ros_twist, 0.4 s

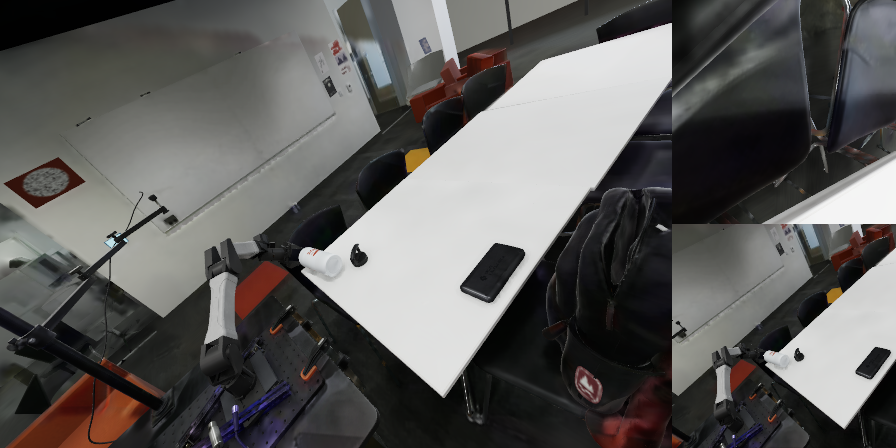R 419 413 46, 72 1 -69, 69 6 72, 58. Camera 190 -600 618, 37 81 -45, 68 -57 -47

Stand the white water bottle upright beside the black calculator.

twist: {linear: {x: 0.000, y: 0.000, z: 0.000}, angular: {x: 0.00, y: 0.00, z: 0.00}}
gripper: {position: 0.018}
